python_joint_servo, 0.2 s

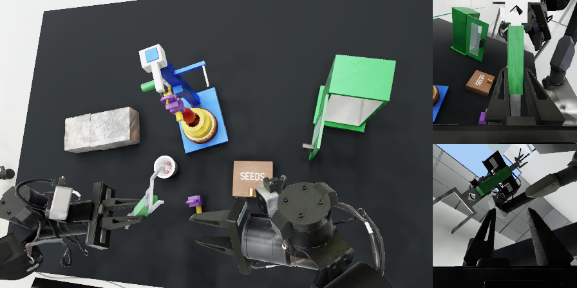R joints 38 73 -47 -11 43 102, 245 -59 256, 3 98 -21, -75 -12 -65, 39. L joints -35 80 -28 -57 -46 6, 266 56 238, 17 -99 -3, -94 -17 29, 18. Camera 302 -190 703, 17 24 -96, 5 -97 -23
right.servo_j([0.667, 1.267, -0.825, -0.198, 0.749, 1.784])
right.gripper.move(0.039)
left.servo_j([-0.613, 1.395, -0.495, -0.992, -0.804, 0.100])
left.gripper.move(0.018)

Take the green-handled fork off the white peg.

right.servo_j([0.655, 1.295, -0.900, -0.068, 0.782, 1.902])
right.gripper.move(0.040)
left.servo_j([-0.644, 1.402, -0.478, -0.998, -0.756, 0.378])
left.gripper.move(0.000)
